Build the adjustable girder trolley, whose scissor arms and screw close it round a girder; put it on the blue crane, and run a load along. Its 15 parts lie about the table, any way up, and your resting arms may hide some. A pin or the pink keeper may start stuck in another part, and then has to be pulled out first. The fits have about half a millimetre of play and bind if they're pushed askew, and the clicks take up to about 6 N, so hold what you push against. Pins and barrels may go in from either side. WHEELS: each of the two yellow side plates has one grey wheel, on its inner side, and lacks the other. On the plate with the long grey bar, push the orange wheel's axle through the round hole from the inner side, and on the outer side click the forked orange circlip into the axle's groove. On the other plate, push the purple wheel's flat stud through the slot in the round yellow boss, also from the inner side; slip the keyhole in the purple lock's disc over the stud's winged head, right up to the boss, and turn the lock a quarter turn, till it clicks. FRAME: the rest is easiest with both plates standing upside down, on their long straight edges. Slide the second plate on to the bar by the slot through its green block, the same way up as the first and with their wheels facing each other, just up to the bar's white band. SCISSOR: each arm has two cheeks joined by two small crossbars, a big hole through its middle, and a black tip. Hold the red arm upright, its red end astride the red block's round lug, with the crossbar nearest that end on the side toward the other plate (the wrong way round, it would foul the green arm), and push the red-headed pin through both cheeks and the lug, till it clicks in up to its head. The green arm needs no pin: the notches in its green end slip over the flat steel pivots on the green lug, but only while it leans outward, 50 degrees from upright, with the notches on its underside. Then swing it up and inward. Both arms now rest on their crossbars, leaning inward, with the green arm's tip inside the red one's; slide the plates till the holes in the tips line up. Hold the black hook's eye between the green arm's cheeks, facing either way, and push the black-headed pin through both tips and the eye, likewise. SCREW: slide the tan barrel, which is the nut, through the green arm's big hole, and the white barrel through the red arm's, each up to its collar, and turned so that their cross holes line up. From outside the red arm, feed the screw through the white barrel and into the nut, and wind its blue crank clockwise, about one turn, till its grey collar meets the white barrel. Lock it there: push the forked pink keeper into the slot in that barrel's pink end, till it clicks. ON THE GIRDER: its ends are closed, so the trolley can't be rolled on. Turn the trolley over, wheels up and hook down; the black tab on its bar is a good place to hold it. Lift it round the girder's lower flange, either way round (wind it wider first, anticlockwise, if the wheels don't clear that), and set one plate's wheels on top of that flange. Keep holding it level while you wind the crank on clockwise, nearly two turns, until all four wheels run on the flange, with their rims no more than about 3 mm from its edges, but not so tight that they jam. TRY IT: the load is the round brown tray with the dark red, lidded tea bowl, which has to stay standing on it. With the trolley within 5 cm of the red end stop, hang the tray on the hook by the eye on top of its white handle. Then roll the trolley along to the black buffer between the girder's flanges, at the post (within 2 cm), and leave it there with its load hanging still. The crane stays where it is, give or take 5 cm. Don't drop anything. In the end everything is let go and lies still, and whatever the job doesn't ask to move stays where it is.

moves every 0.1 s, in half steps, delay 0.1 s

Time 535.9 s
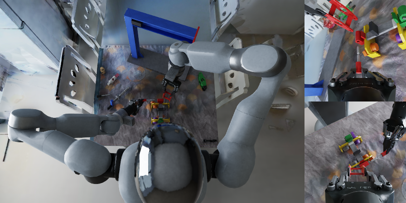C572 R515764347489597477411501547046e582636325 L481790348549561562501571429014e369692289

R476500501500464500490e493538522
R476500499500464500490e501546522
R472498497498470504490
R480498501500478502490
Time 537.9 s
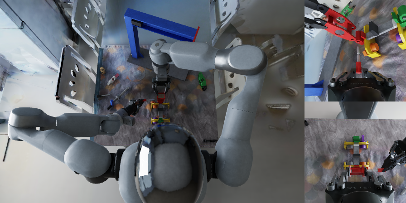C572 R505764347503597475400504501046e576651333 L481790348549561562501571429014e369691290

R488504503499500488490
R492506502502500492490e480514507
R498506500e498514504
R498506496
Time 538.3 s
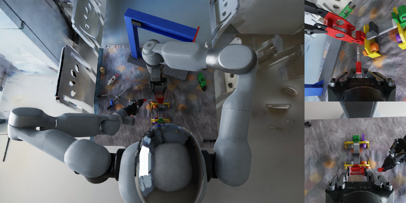C572 R503764347510596475401511501046e569652334 L481790348549561562501571429014e369691290

R500506498
R500504498
R502502498
R504500498
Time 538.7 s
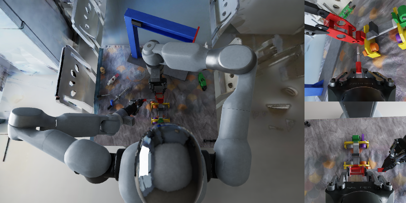C572 R503765347510596475401511501046e570653335 L481790348549561562501571429014e369691290

R506500498
R508502498498500506490
R510502500498500510490
R514502499499500512490
R512502495501500512490
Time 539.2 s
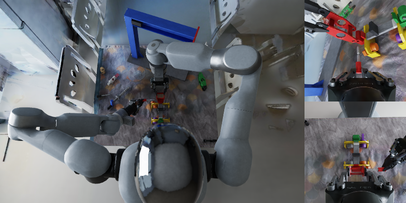C572 R505765348505597475400506502046e574653334 L481790348549561562501571429014e369691290

R506506494500500508490
R498510494e510518504
R496508494e502518504
R496504496
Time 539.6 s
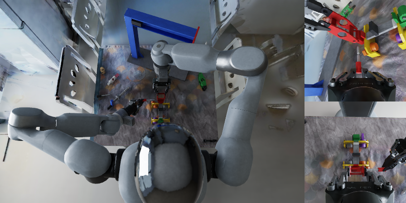C572 R506767347501597475400501502046e579655333 L481790348549561562501571429014e369691290

hold
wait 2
R500506500
R500512500
R500516498
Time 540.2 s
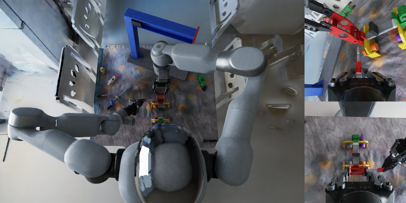C572 R506768347500597475400501502046e579656334 L481790348549561562501571429014e369691290

R502514498
R502508498
R500504500
R500504500e504512502
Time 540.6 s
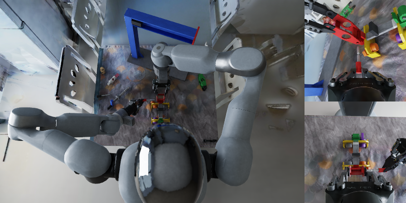C572 R506769347500597475400501502046e579657334 L481790348549561562501571429014e369691290

R502504498e504514502
R500502498
hold
hold
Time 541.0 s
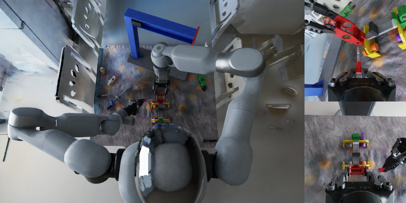C572 R506770347500597475400501502046e580659334 L481790348549561562501571429014e370691291

hold
L508498502502502500490
L514498501
L512500501
L508502502
L506500502
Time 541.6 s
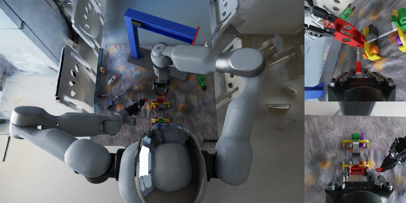C572 R506770347500597475400501502046e580659334 L483789348550561562500571430014e370692292

L506500502
L508500502
L510500502
L508500502
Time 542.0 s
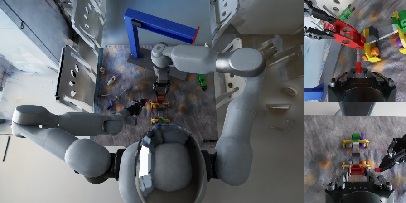C572 R506770347500597475400501502046e580659334 L485789348549561562500571430014e371693294

L508500502
L508500502
L510498502
L506498502
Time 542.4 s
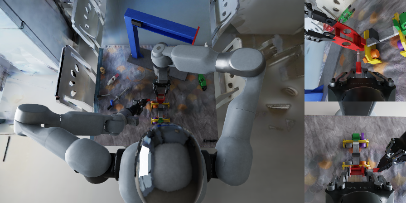C572 R506770347500597475400501502046e580659334 L487789348549561562500571430014e372694295

hold
hold
hold
L506500500
R498500500 L514498499
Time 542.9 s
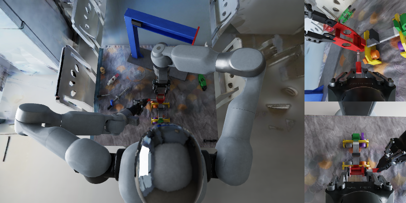C572 R506770347500597475400501502046e580659334 L487789349549561562500571430014e373694296

L518498499
R498498500 L518498499
L512498501
L510498502
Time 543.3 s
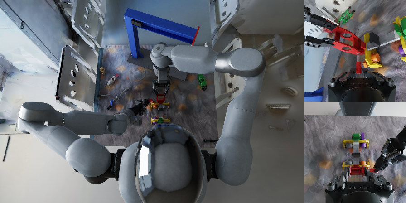C572 R506770347501597475400501501046e580659334 L490789348549561562500571430014e375696298

L514498501
L518498501
L518498501
L510498502e511496518
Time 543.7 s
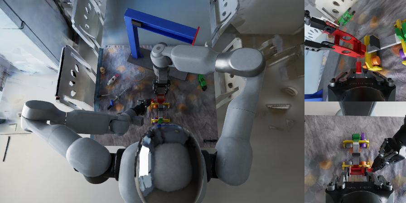C572 R506770347501597475400501502046e580659334 L493789348549561562500571430014e376697300

L504498502e507492512
hold
hold
hold
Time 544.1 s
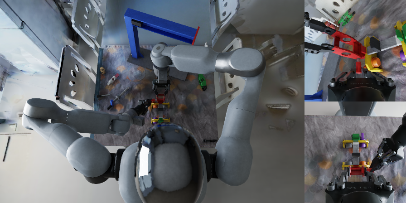C572 R506770347501597475400501502046e580659334 L493789348549561562500571430014e377697302

L506498502
L512500501
L514500499498500500490
L514500499
L512500499
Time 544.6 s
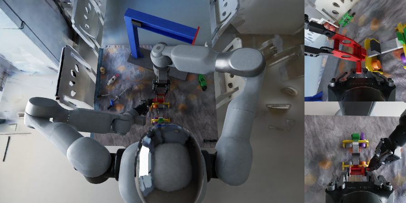C572 R505770347500597475400501502046e580659334 L495789348549561562500571429014e379698304

L510500500e511494518
L506500500e509492516
L504498500
hold
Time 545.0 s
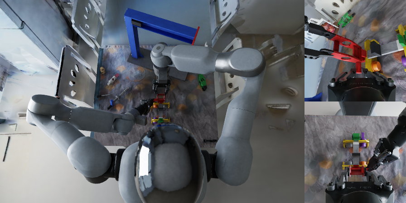C572 R506770347501597475400501502046e580659334 L497789349549562562500571429014e380697306

L504498498
L504498498
hold
L504498498
L504498498
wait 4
R498500496502500500490
R498500494506500500490
R498500492510500502490
R500500490512500501490
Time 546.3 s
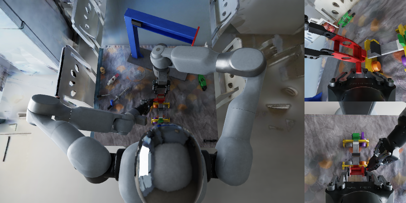C572 R506770346501598478400501502046e580658334 L496789349549562562500571429014e380697306

R499502486516500501490 L504498498
R499502484520498499490 L504498498
R499502482520498499490 L504498498
R499502482520498501490e518506495 L504498498
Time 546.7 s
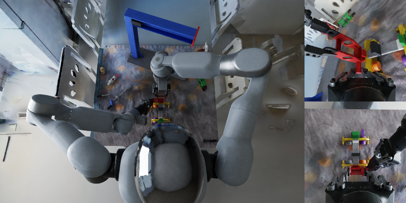C572 R506770344501600491400501503046e583655332 L496789349548562562500571429014e380697306

R499504482520498501490e520512497 L504498498
R499504482520500499490 L504500498
R499504484520498499490 L504500498
R499506484520498501490
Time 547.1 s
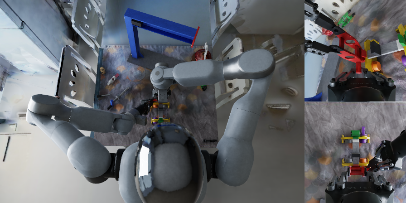C572 R506771341501600505400501503046e585655332 L496789349549562562500570429014e380697306

R499506484520498501490e500510504
R499506484522498499490e496516506
R497508484520498499490
R497508486520498499490
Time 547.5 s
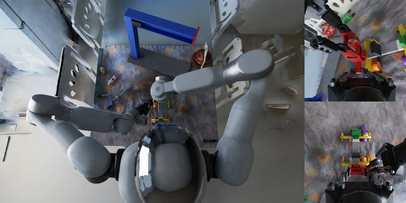C572 R506772339501598520400500504046e584656332 L497789349549562562500571429014e380697306

R498506492512498499490
R498506492512496499490e492516506
R498506492518498499490e486522509
R498506492512498499490
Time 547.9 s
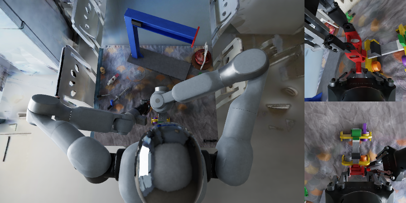C572 R506773337502595531400501503046e581657334 L497789349549562562500571429014e380697306

R498506492512498499490
R498508492518498501490
R498506494514496499490
R498502498506496500490e498520504
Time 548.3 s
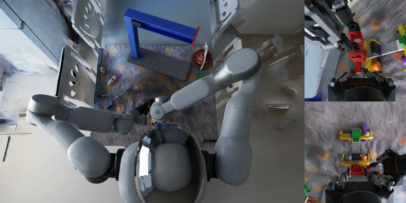C572 R506774335502592540400500504046e576659335 L497790349549562562500570429014e380697306

Re508522502
hold
hold
hold
